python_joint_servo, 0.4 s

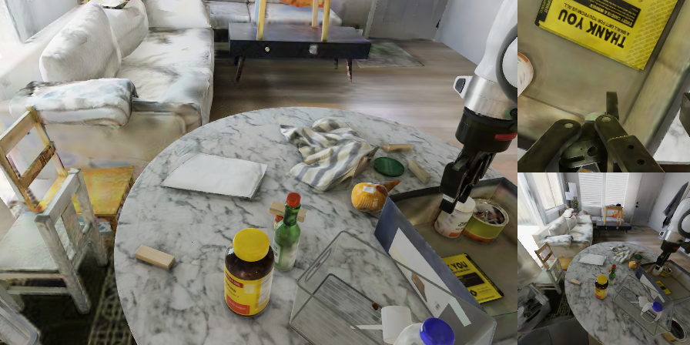R joints 11 4 -25 -128 5 127 -18, 496 -110 181, -9 5 -99, -1 100 6, 48. Camera 381 445 569, 59 -51 -62, -62 -79 6
arm.servo_j([0.197, 0.070, -0.432, -2.234, 0.083, 2.225, -0.310])
arm.gripper.move(0.048)

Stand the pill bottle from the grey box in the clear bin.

arm.servo_j([0.130, 0.155, -0.479, -2.166, 0.104, 2.252, -0.318])
arm.gripper.move(0.052)
